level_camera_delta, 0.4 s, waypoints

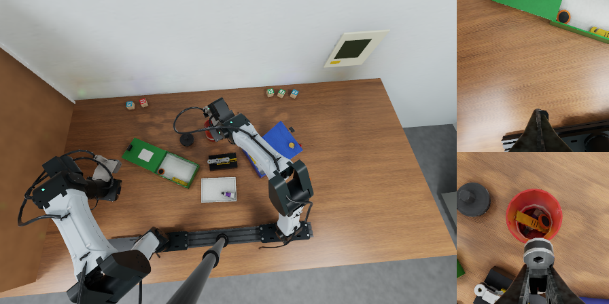R -48 733 374, -27 87 41, 84 0 55, 16. L -399 682 115, 3 98 20, 99 0 -12, 0. Camera 896, -1 94 34, 100 1 0

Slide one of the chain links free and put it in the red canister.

R474498533485499489494 L500500500
